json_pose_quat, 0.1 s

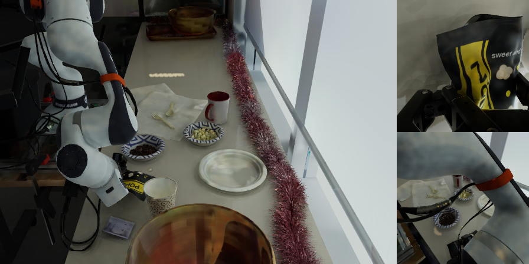R 260 -434 35, 14 67 -73, 18 71 68, 64. Camera 463 -1282 738, 2 85 -53, 100 -3 0
{"arm": {"position": [0.260, -0.434, 0.035], "rotation": [0.031, 0.108, 0.924, 0.364], "gripper": 0.064}}

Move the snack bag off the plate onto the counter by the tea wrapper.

{"arm": {"position": [0.262, -0.435, 0.038], "rotation": [0.037, 0.096, 0.923, 0.370], "gripper": 0.054}}
